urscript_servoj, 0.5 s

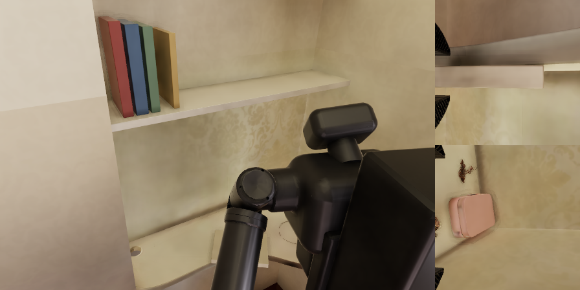R joints 73 -7 -6 -149 -8 -3 5, 262 -225 192, 95 13 -28, 13 -99 -2, 105. L joints 47 20 -13 -95 97 -4 -49, 213 187 9, 96 -28 -1, 1 0 100, 42. Camera -509 377 914, 87 -12 -48, -14 -99 0
servoj([1.2720, -0.1180, -0.1132, -2.5940, -0.1453, -0.0521, 0.0942]) # right
rq_move(0) # right
servoj([0.8167, 0.3547, -0.2250, -1.6610, 1.6872, -0.0619, -0.8560]) # left
rq_move(154) # left

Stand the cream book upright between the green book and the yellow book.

servoj([0.7945, 0.3506, -0.2294, -1.6613, 1.6870, -0.0631, -0.8368]) # left
